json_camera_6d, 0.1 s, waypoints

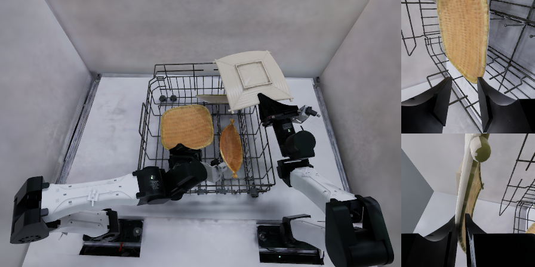R 194 -114 704, -23 -95 21, -9 23 97, 8. L -61 59 743, 24 -48 85, 12 88 46, 36. Camera 873, -1 -50 -86
{"right": {"position": [0.194, -0.114, 0.704], "rotation": [0.968, -0.207, 0.144, -0.095, 0.232, 0.968], "gripper": 0.008}, "left": {"position": [-0.061, 0.059, 0.743], "rotation": [0.963, 0.011, -0.268, 0.118, 0.879, 0.462], "gripper": 0.036}}

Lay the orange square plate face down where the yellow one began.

{"right": {"position": [0.277, -0.130, 0.704], "rotation": [0.985, 0.166, 0.055, -0.080, 0.152, 0.985], "gripper": 0.000}, "left": {"position": [-0.067, 0.075, 0.776], "rotation": [0.995, -0.094, -0.040, 0.101, 0.883, 0.459], "gripper": 0.036}}
